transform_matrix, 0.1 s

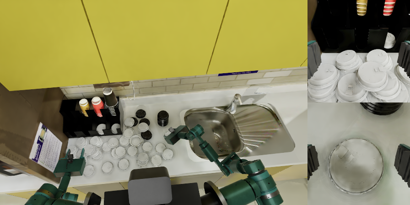R 475 -154 50, 48 29 -83, 57 -82 4, 79. L 361 461 168, 94 -3 -35, -3 -100 0, 80. Camera -96 -13 1300, 57 -3 -82, -9 -100 -2
right matrix: 0.668 0.569 0.480 0.475 0.489 -0.822 0.293 -0.154 0.561 0.040 -0.827 0.050; gripper: 0.079
left matrix: 0.350 -0.029 0.936 0.361 -0.014 -1.000 -0.025 0.461 0.937 -0.004 -0.350 0.168; gripper: 0.080

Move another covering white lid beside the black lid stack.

right matrix: 0.667 0.564 0.486 0.476 0.482 -0.825 0.295 -0.152 0.568 0.037 -0.822 0.063; gripper: 0.080
left matrix: 0.350 -0.030 0.936 0.361 -0.015 -1.000 -0.027 0.461 0.937 -0.004 -0.350 0.168
